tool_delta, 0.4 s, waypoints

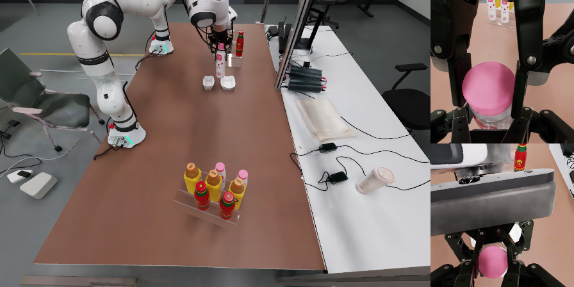R 36 549 1115, 8 84 53, 99 0 -15, 39. L 37 623 1103, 0 71 -71, -100 0 0, 56. Camera 930, 0 80 59, 100 0 0

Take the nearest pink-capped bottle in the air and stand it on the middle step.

R500500500500500500522 L500500500500500500484
